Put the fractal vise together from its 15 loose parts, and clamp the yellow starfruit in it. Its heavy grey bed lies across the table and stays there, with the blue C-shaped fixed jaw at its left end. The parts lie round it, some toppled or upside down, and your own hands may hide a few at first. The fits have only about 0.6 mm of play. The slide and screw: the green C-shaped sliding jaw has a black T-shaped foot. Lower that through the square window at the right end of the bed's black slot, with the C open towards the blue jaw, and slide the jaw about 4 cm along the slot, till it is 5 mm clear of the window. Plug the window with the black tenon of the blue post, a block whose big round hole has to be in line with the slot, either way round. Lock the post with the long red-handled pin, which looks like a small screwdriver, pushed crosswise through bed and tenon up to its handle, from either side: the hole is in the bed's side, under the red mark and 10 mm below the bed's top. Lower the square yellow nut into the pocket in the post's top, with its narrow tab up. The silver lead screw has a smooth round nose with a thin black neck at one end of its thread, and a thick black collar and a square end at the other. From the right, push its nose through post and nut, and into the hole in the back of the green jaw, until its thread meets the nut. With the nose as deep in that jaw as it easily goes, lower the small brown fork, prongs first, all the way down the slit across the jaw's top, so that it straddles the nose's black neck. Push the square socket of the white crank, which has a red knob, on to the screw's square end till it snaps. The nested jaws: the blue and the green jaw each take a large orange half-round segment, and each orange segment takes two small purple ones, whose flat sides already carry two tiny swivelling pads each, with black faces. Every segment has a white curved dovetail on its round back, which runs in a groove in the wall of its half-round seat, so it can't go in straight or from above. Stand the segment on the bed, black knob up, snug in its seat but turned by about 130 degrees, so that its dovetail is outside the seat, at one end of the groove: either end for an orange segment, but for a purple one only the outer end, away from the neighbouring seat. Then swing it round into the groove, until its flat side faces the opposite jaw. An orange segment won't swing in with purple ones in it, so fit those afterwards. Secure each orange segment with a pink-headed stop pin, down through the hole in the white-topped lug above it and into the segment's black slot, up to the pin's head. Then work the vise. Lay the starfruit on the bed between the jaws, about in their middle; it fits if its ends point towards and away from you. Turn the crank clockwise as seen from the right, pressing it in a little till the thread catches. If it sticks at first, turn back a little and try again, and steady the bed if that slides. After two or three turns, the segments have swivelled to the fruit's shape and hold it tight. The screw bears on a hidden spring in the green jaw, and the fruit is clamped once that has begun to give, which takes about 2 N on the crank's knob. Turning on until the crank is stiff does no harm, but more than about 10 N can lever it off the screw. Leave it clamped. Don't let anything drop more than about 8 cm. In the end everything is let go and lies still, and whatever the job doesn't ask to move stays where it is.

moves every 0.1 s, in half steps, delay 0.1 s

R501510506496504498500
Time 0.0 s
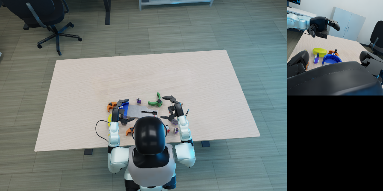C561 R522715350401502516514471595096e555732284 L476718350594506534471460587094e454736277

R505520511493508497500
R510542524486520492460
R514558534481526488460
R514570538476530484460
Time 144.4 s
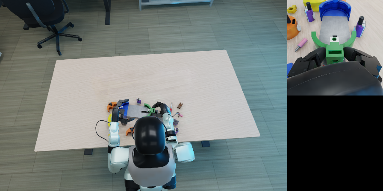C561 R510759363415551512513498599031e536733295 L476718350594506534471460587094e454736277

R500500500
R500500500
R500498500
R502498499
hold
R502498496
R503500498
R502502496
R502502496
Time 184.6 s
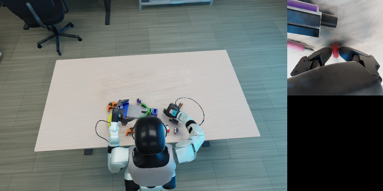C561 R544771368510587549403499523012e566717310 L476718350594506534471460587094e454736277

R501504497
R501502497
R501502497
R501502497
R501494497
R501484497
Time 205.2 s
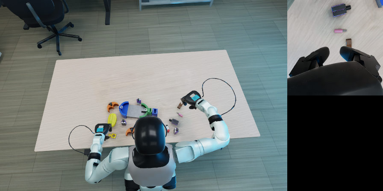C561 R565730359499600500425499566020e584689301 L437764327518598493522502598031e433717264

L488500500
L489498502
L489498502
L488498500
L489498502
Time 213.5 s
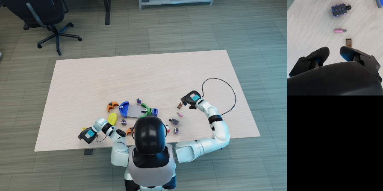C561 R565730359499600500425499566020e584689301 L402763326463590525421484441013e459726311

L566508530489502479491
L566506530490504480491
L557500528491504482491
L546496525492506486491
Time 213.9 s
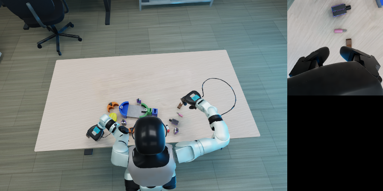C561 R565730359499600500425499566020e584689301 L414767329477596519420493441013e463724315

L537492526494506490491
L532490525496508493491
L525488522498506497491
L514486519500506500491
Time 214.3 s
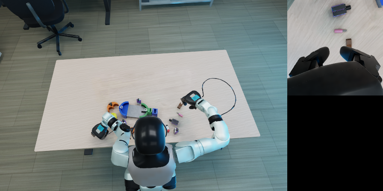C561 R565730359499600500425499566020e584689301 L422769331487598515419498442013e466722317

L507484519501506502491
L505484520501506502491
L509484523500506500491e509480515
L512484523500506500491e511480517
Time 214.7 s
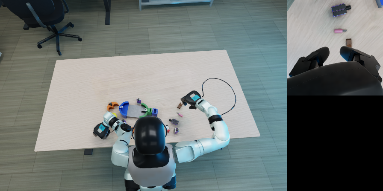C561 R565730359499600500425499566020e584689301 L425769332491599514418501442013e467721317

L509486518497508502491
L502486515499506506491
L497484518501506506491
L494482518501506509491
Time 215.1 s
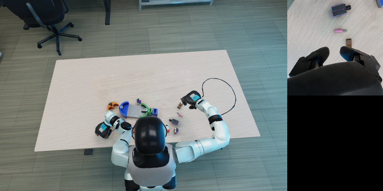C561 R565730359499600500425499566020e584689301 L428770332494599513418503443013e468720319

L490480518501506509491
L490480518501506509491
L492480517503506508491
L489480516503504508491
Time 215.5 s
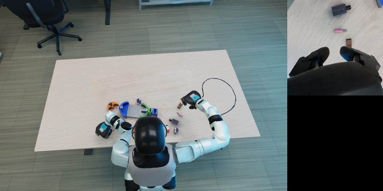C561 R565730359499600500425499566020e584689301 L428769332494599512418502443013e468720319

L490484514501504506491
L495492508
L497494502
hold
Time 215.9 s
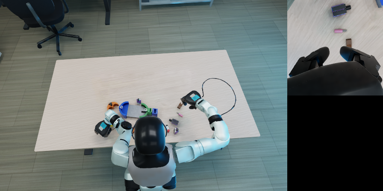C561 R565730359499600500425499566020e584689301 L427767334491599513417500445013e468719320

hold
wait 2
L501506502
L500508500
L502514499
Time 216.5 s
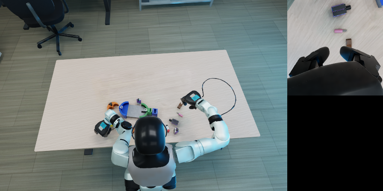C561 R565730359499600500425499566020e584689301 L427767334491599513416500445013e468719320

L500516500
L500516500
L500516500
L499516498
